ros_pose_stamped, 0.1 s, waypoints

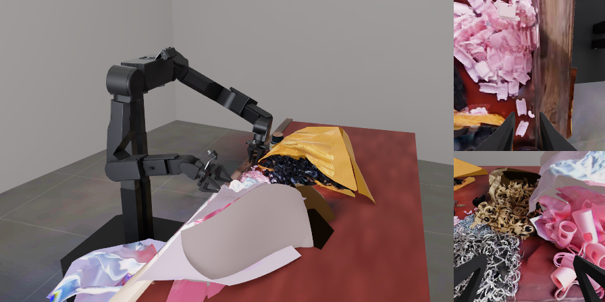R 437 -238 98, 92 -3 -38, -3 -100 0, 100. L 427 176 42, -18 -20 -96, -98 3 17, 27. Camera 990 -1728 819, -32 88 -34, 94 34 0
right_pose: {position: {x: 0.4374, y: -0.2380, z: 0.0980}, orientation: {x: 0.831, y: -0.012, z: 0.556, w: 0.010}}
right_gripper: {position: 0.0996}
left_pose: {position: {x: 0.4274, y: 0.1759, z: 0.0422}, orientation: {x: 0.696, y: -0.706, z: 0.009, w: 0.133}}
left_gripper: {position: 0.0270}

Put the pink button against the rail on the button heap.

right_gripper: {position: 0.0994}
left_pose: {position: {x: 0.4296, y: 0.1797, z: 0.0366}, orientation: {x: 0.695, y: -0.708, z: 0.001, w: 0.124}}
left_gripper: {position: 0.0268}
